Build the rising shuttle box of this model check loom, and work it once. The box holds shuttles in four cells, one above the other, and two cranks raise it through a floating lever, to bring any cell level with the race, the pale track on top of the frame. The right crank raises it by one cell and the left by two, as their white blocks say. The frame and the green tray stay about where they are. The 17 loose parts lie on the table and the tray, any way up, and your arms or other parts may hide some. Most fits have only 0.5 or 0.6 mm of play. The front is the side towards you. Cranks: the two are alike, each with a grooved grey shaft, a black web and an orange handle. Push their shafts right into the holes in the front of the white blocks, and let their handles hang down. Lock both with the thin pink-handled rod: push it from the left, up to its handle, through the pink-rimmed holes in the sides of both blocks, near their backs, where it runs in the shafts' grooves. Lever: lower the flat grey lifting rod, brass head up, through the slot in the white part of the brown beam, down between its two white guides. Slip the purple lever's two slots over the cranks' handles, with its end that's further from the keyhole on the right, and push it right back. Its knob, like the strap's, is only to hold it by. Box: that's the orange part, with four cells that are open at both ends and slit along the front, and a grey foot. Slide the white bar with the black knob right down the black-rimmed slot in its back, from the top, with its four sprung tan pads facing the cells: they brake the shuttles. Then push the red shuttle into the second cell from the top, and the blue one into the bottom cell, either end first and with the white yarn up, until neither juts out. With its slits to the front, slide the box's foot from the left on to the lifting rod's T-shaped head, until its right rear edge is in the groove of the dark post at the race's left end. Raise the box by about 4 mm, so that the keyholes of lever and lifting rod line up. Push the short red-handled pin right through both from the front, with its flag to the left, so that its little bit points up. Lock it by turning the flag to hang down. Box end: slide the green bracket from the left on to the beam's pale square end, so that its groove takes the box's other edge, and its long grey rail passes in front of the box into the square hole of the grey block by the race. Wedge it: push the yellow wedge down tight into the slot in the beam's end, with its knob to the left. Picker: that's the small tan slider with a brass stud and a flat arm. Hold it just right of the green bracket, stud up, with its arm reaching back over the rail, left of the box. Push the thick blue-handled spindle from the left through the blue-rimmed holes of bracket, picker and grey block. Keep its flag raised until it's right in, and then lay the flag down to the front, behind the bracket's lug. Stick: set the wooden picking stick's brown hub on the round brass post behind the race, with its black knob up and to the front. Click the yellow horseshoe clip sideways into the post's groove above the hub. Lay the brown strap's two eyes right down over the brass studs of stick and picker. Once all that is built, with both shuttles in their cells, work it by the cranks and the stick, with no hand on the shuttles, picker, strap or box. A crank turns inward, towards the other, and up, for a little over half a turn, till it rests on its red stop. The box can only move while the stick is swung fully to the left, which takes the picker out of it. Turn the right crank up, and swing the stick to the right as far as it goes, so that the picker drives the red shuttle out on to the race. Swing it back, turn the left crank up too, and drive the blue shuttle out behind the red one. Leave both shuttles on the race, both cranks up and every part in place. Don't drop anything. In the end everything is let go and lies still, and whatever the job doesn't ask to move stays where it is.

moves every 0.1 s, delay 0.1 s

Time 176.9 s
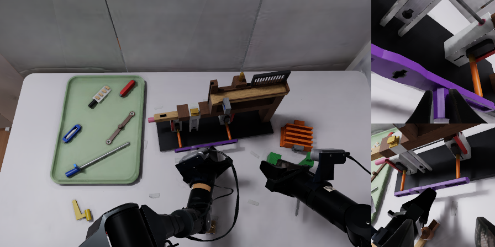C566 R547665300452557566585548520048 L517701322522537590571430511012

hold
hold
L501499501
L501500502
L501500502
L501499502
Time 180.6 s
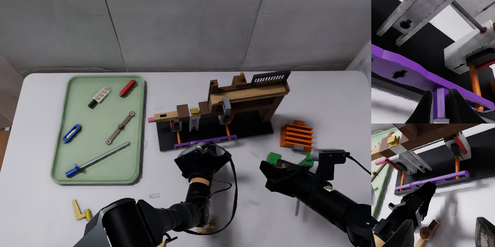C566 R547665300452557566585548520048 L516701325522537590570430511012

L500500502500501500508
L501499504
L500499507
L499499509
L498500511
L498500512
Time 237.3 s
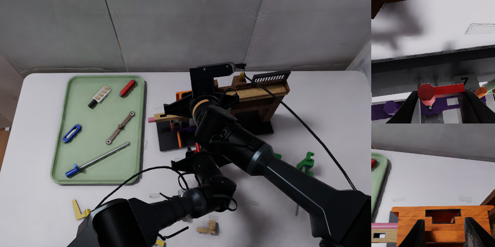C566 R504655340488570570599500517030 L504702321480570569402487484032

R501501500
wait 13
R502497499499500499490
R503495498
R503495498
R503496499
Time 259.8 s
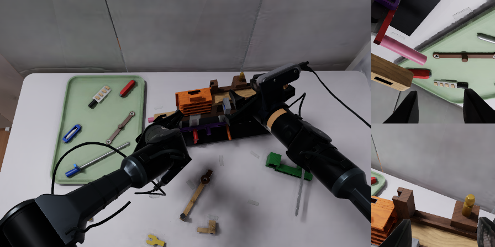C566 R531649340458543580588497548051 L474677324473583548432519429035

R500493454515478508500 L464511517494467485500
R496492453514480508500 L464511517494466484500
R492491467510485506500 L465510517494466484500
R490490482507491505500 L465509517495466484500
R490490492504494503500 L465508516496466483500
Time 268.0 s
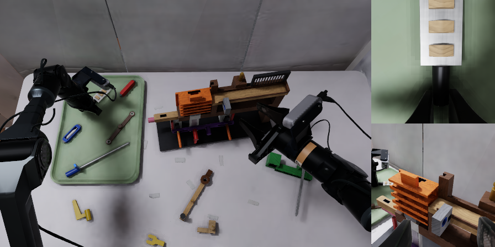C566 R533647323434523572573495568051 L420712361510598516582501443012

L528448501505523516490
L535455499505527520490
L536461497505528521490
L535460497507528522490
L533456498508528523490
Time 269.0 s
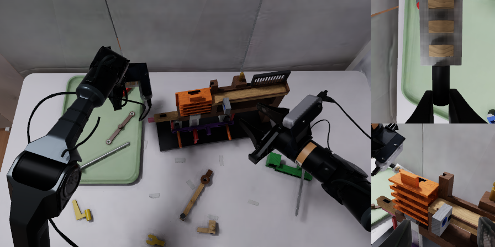C566 R533647323434523572573495568051 L448678362478589539512542410012

L537441491513525524490
L537441489513524524490
L537441488513524524490
L537442486513524525490
L536444485513523525490
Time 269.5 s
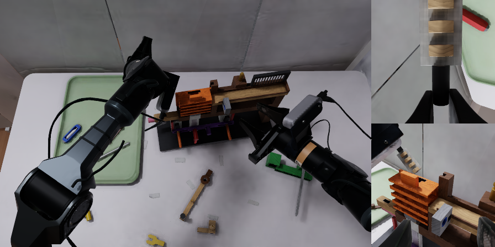C566 R533647323434523572573495568051 L466656359471572563464552423012

L536447485513522526490
L535451485512522527490
L534456485511521528490
L533458486510520529490
L533458484511519529490
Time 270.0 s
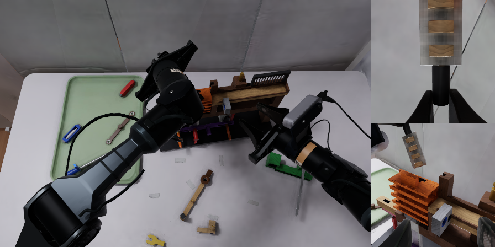C566 R533647323434523572573495568051 L483640354475552581423541451012

L534457483512518530490
L534461481512516528490
L532464480512514527490
L526481483511511522490
L520495486509508518490
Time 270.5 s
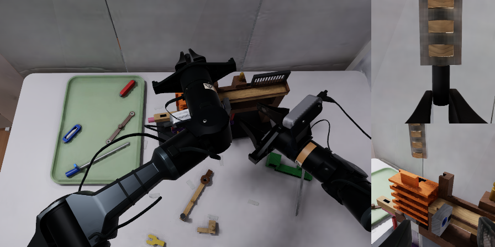C566 R533647323434523572573495568051 L499627347483533593403511478012

L510508492506504511490
L503513496504501505490
L501507498503500501490
L501500499503500500490
L501495499503500500490
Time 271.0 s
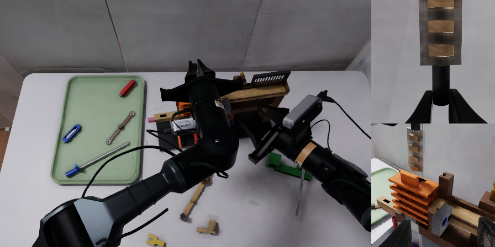C566 R533647323434523572573495568051 L502632345483528595401499483012

L501494499
L501494499
L502494499
L501494499
L501494499
L502494499
L501494499
L501494499
L502494499
L502494499
L502498498504500500490
L502501497504500499490
L502504497505500499490
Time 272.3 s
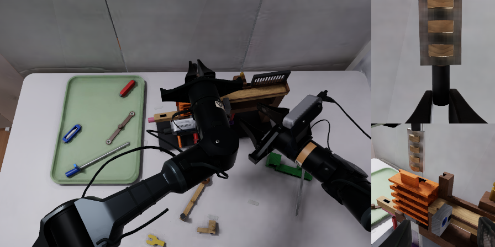C566 R533647323434523572573495568051 L502632345483527595401499483012

L503504497505500499490
L503500498505500500490
L503496498504501500490
L501496499502500500490
L499497499
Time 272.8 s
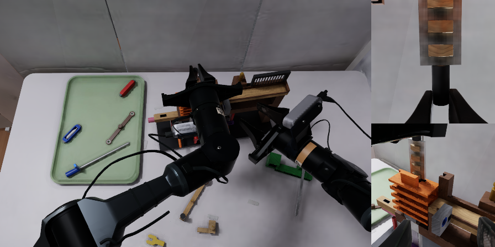C566 R533647323434523572573495568051 L502635345483524596401499483012

L500496499
L500496499
L500495499
L500495499
L500495499
L500495499
L500496499
L500496499
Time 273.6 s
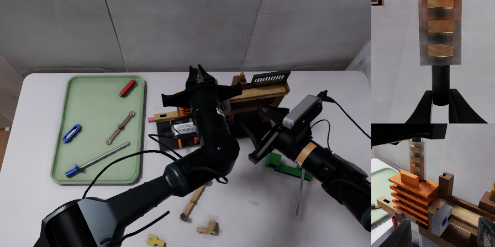C566 R533647323434523572573495568051 L502636344483524596401500483012

L500496499
L500497499
L500497499
L500497499
L500497499
L500497499
L500497499
L499498499
L499498500
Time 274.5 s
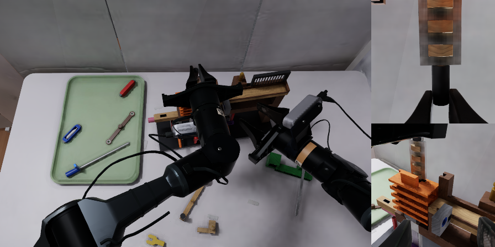C566 R533647323434523572573495568051 L502635344484523596401500483012

L499498500
L498499500
L498500500
hold
L498499500
L498498500
L499498500
L499498500
L499498500
L499498500
L499498500
L499498500
L499498500
L499498500
L499498500
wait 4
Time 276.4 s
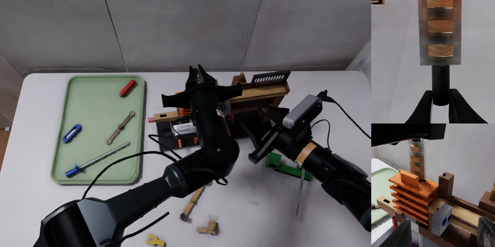C566 R533647323434523572573495568051 L502635344484523596401500483012

L499502500
L499504501
L499506501
L499509501
L499508501
L500506501
L500505501
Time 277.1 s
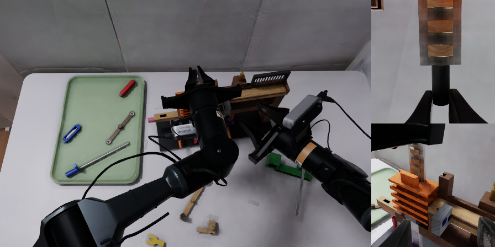C566 R533647323434523572573495568051 L502636344483523596401500483012

L500504501
L500504501
L500504501
L500505501
L500504501
L500504501
L500504501
L500504501
L500504501
L500504501
L500506500
L500508500
L500506500
L500504500
L501501501
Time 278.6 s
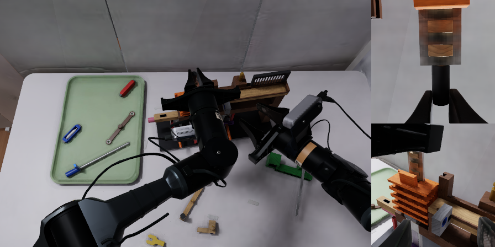C566 R533647323434523572573495568051 L501638344483523596402500483012

L501499501
hold
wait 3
L500501499500500499509
L499504498501501499500
L500511499
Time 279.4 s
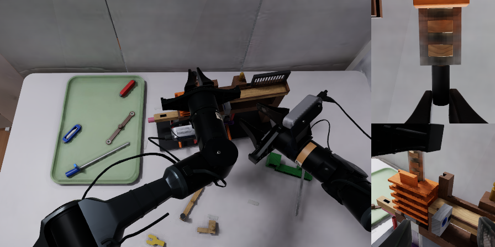C566 R533647323434523572573495568051 L501638344483523596401500483013

L501517499
L501517499
L501519500
L501520500
L501522500
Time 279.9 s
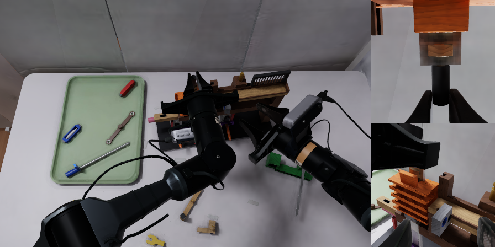C566 R533647323434523572573495568051 L501641344484521596401502483013

L501526500
L501530500497500501500
L501532500496500502500
L500535500496499502500
L500537500495499502500
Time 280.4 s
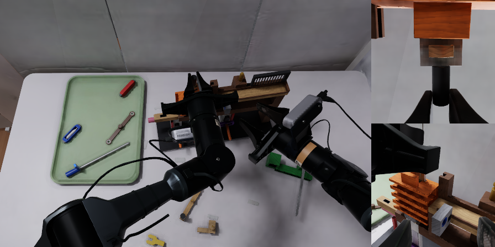C566 R533647323434523572573495568051 L501642344485518597401503484013

L499538499494499502500
L499531499495499501500
L499516498
L499504498
L500499498
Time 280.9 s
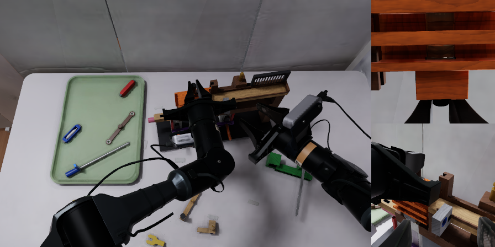C566 R533647323434523572573495568051 L501651345484521596401500483013

L500499498
L500499498
hold
hold
hold
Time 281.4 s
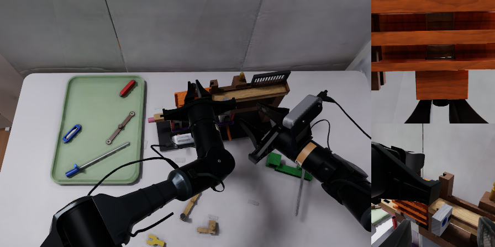C566 R533647323434523572573495568051 L501651344483522596402501483013

hold
hold
hold
hold
hold
hold
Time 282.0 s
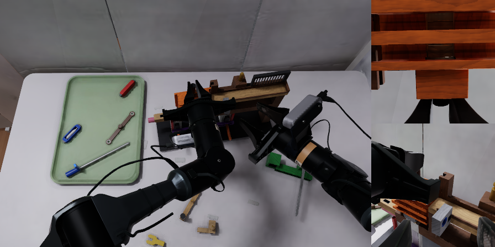C566 R533647323434523572573495568051 L501651344483523596402501482013

L500500499501501500526
L500500500501500499526
L500500500500500499514
hold
hold
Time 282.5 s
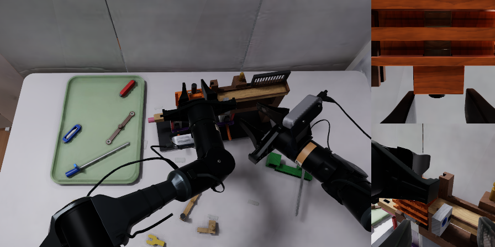C566 R533647323434523572573495568051 L501651344483523596402501483038

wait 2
L499483499
L498466498501499499500
L479475504498497490500
L460494511496495480500
L445520513493492473500
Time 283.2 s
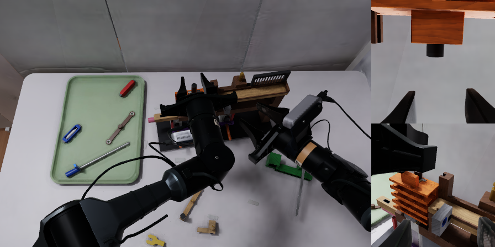C566 R533647323434523572573495568051 L499643344484524596402508482038

L437538514491490469500
L442544510490489468500
L449544507490489467500
L458541509491489466500
L466539510491490465500
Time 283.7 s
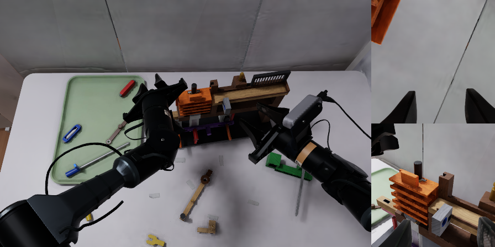C566 R533647323434523572573495568051 L475656348483541590417544465038

L473537512491490465500
L477535513491490465500
L479531514491489465500
L481530514491489464500
L482528514491489464500
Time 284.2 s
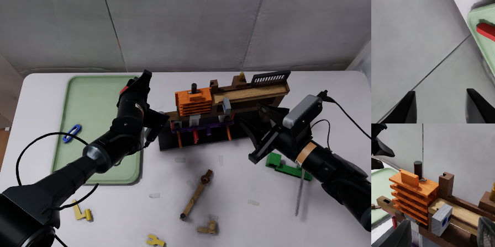C566 R533647323434523572573495568051 L464668353494555583453572449038

L484529514491489464500
L483527513491489465500
L484524513491488464500
L483520512491488464500
L482517511491488464500
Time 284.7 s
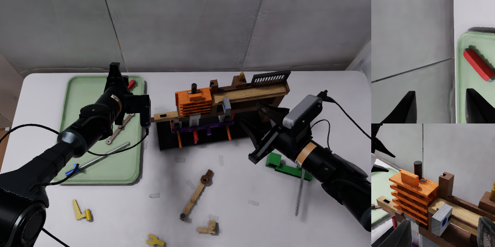C566 R533647323434523572573495568051 L456675359510561579500579439038

L481512511492488464500
L480509511493488464500
L479506511493488463500
L479504511493488463500
L478503510493489463500
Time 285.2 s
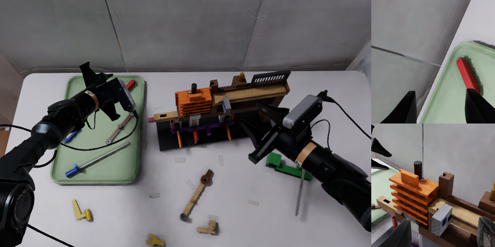C566 R533647323434523572573495568051 L447679363525559577546562437038

L478502510494490463500
L479507510493491463500
L481511510493492462500
L494531510491498468500
L508550510491503475500
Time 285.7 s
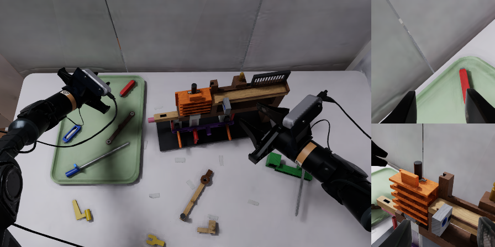C566 R533647323434523572573495568051 L437682367541549577577526442038

L514553509492505483500
L517548506494505487500
L514533508497503491500
L512523509499502494500
L509512507500501496500
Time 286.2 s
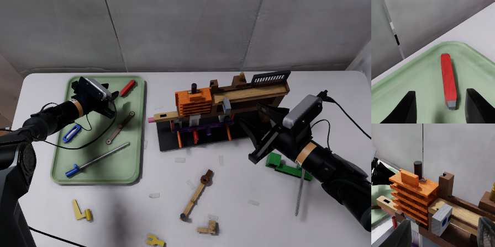C566 R533647323434523572573495568051 L441701370554547570577506437038

L506505504
L503501501
L502500501
L502500500
L502500500
L502500500
L502500500
L502500500
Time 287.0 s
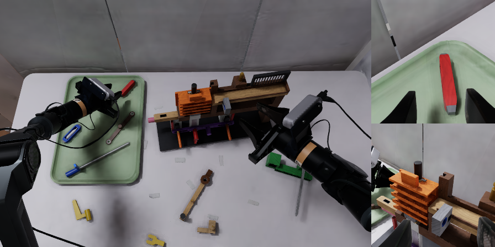C566 R533647323434523572573495568051 L442703372555546570577505437038

hold
hold
hold
hold
hold
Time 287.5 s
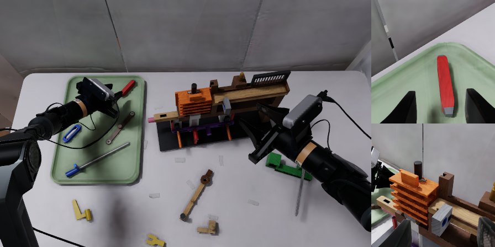C566 R533647323434523572573495568051 L443703372556545570577503437038

hold
L509494506497497500496
L518487511493494501500
L519494514493494501500
L515501514496495501500
L506505508498497501500
L499508503498498502500
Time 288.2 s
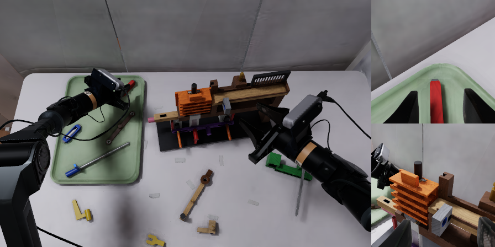C566 R533647323434523572573495568051 L450700376553548570580500439035

L497506501498498501500
L497503501
L498503501
L498503501
L498503501
L498502501
L498502501
L498502500
L497502500
L498503500
L498503500
L498502500
L501512506
L505521511
L507524512
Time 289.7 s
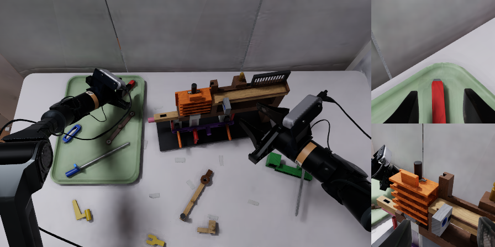C566 R533647323434523572573495568051 L450703378553548570580500440035

L507522510
L504515508
L502510507
L500506504
L499504502
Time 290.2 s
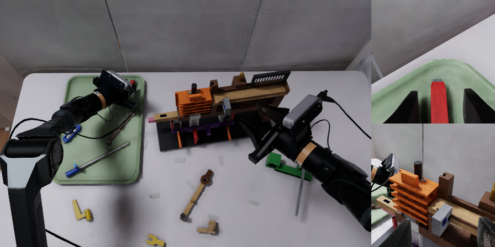C566 R533647323434523572573495568051 L453710381553548570580499440035

L499502501
L498502501
L498502501
L498502501
L498502501
L498502501
L499502500
L498503500
L498503500
L498503500
L498503500
L498503500499498502465
L498503500499498502465
L499503500499499502481
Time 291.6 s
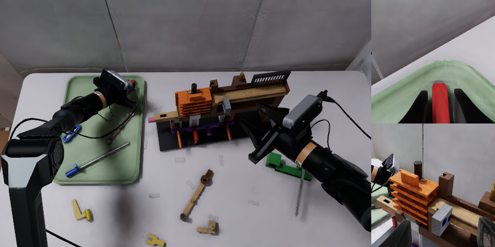C566 R533647323434523572573495568051 L453710382552548570581499441015

L499503499499499502490
L499503499499499502490
L499503499499499502490
L498486495
L497469490498500502490
L498461468496501502490
L498460448493502501490
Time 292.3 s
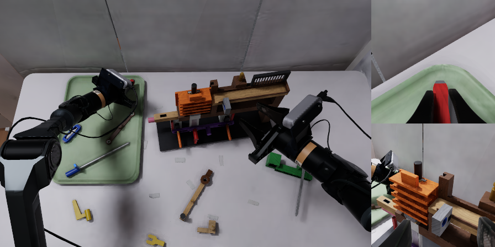C566 R533647323434523572573495568051 L453705380552549570580499441011

L498472432491502501490
L499482425490503500490
L502488421490503499490
L503490420491503499490
L512491421493507499490
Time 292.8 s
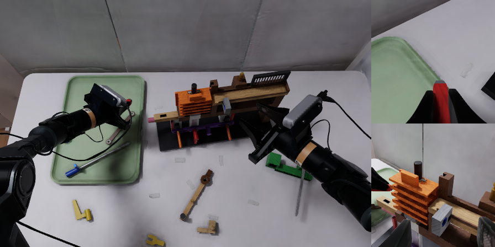C566 R533647323434523572573495568051 L455693351555557561578491438011

L520490423494510499490
L534489429497515499490
L547488432499520498490
L557487438501525497490
L562487442503528497490
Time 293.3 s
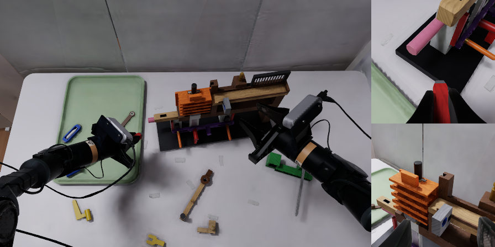C566 R533647323434523572573495568051 L467688323566558548566485427011

L562487442504529497490
L560487440504530497490
L563491447504531497490
L567494454505531497490
L572504475506528498490
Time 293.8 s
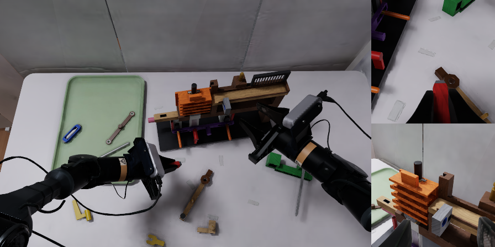C566 R533647323434523572573495568051 L494682302584552519530487405011

L574514491507525499490
L573524500507521499490
L571530501507518499490
L566535496506516499490
L562537492506515500490
